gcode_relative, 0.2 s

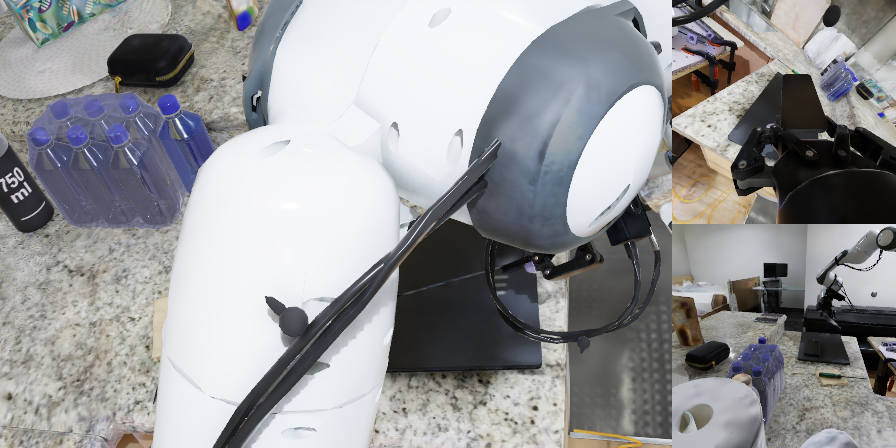R 457 -171 132, 4 89 -46, 85 21 48, 75. Camera -144 -184 789, 69 21 -69, 6 -97 -24

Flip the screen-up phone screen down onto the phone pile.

G91 G1 X14.6 Y26.4 Z15.9 A-1.7 B-17.2 C8.6 S35.5
